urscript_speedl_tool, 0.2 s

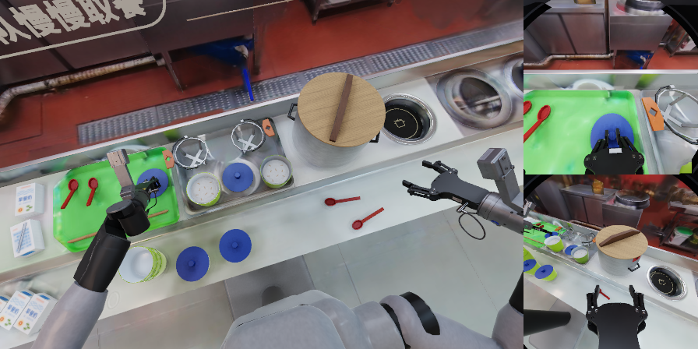R 391 581 208, -52 57 63, 76 -3 65, 70. L -387 810 268, -21 76 61, 95 0 32, 18. Camera 845, 0 94 34, 100 0 0

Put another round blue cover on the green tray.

speedl(in_tool([0.000, 0.000, 0.000, 0.00, 0.00, 0.00]), a=5) # right
rq_move(0) # right
speedl(in_tool([0.000, -0.001, 0.001, -0.01, -0.02, -0.02]), a=5) # left
rq_move(126) # left
